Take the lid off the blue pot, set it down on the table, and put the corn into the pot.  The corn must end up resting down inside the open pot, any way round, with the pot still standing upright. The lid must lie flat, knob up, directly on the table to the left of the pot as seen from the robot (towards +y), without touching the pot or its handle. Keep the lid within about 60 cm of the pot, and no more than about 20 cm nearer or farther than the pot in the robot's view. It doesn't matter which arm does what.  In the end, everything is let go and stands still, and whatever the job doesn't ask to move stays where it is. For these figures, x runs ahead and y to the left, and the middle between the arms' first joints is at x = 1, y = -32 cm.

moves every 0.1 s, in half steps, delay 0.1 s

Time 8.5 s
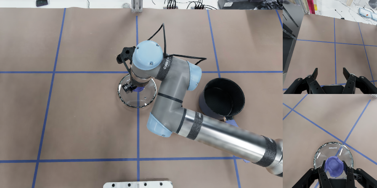C569 R500683332491599514581499558062 L277635298511595530599487504088

R498508501
hold
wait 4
R500508500
R500518500
R500528500
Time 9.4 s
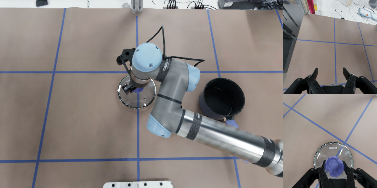C569 R500685332491599514581499558062 L277635298511595530599487504088

R499534498
R502528499
R502520499
R502512499
R502506499
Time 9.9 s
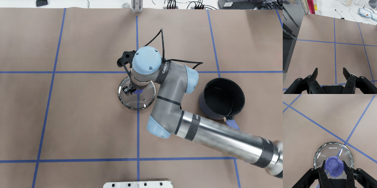C569 R500688332490599514581499558062 L277635298511595530599487504088

hold
hold
hold
hold
R502500499500500500526
R502500499500500500526
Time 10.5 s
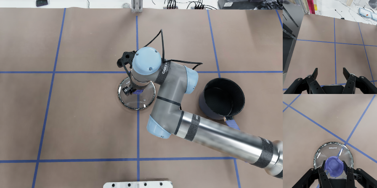C569 R500689332490598514581499558062 L277635298511595530599487504088

R502500499500500500526
R500498500500500500526
R503476496500500500521
R502454495500500500505
R518420482499488498500
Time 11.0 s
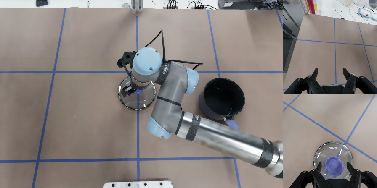C569 R500688332490599514581499558088 L277635298511595530599487504088

R532392470498476496500
R568398444496456493500
R598414420493440490500
R621444403492426489500
R634470394491418487500
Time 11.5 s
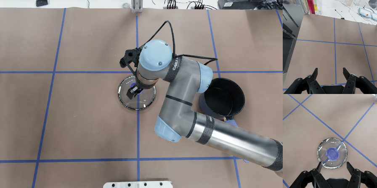C569 R507676325491599511571498570088 L277635298511595530599487504088

R639492391493412486500
R642508387492410484500
R640516388492414484500
R638520389493418486500
R623520402492432489500
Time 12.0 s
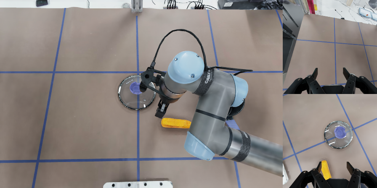C569 R528674309496600504534498594088 L277635298511595530599487504088

R610518413494444492500
R585514433495462494500
R565510448498476496500
R541506467499488498500
R524504481500494500500
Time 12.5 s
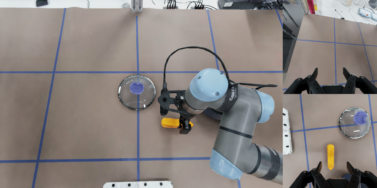C569 R544677297500600500508500600088 L277635298511595530599487504088

R511502490
R504500495
hold
hold
hold
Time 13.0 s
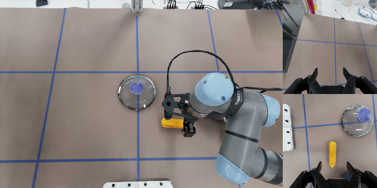C569 R546677295500600500506500600088 L277635298511595530599487504088

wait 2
R493522499
R487544498
R487568498499502498490
R485586497499504498490
R489586497499504498485
R493582499500502500485
R497570499500502500490
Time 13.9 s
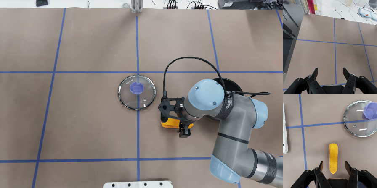C569 R544687295500600500506500600078 L277635298511595530599487504088

R498560501500500500491
R500542500500500500460
R500526500500500500460
R500512500500500500460
R500504500500502500460
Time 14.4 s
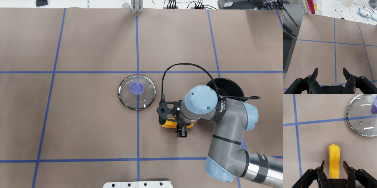C569 R544694294500600500506500600061 L277635298511595530599487504088

R502500499500502500460
R502500499500502500461
R502500499499500498469
R502500499499500498469
R502500499499500498469
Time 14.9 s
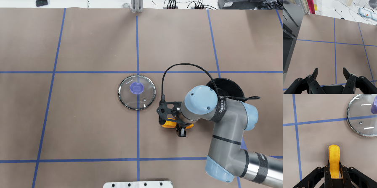C569 R544695294500600500507500600032 L277635298511595530599487504088

hold
hold
hold
hold
R501476502
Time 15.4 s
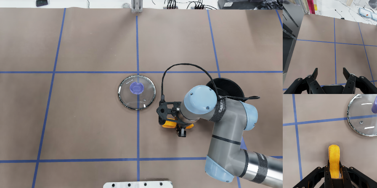C569 R544695294500600499507500600032 L277635298511595530599487504088

R499452503
R502404504
R503364505
R518330513
R533308519
